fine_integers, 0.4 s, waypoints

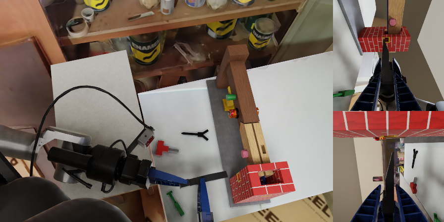R 281 -10 107, 68 73 0, -1 1 -100, 29. L 251 26 109, 50 -87 0, 2 1 100, 25. Camera 152 -21 775, 29 28 -91, 69 -72 0
28095,-1037,10687,-14810,5984,-5793,2915,25116,2649,10869,15238,4209,3909,2495

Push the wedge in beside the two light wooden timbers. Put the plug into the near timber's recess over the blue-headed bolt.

25218,-3091,9687,-15845,3289,-6841,3040,25111,2725,10884,15236,4204,3899,0
